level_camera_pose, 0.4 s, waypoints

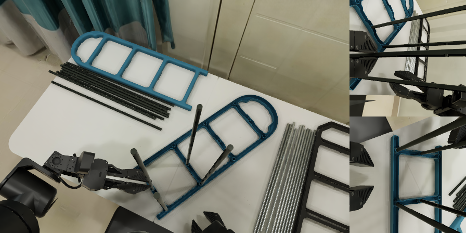R 81 819 2, -33 81 48, 82 0 57, 35. L -85 752 103, 91 41 -10, -11 1 -99, 9. Camera 888, 0 92 39, 100 0 0
R520705251467581548582500557035 L479688276591541490489501401009

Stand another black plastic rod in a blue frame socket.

L479690276591540490489501401000
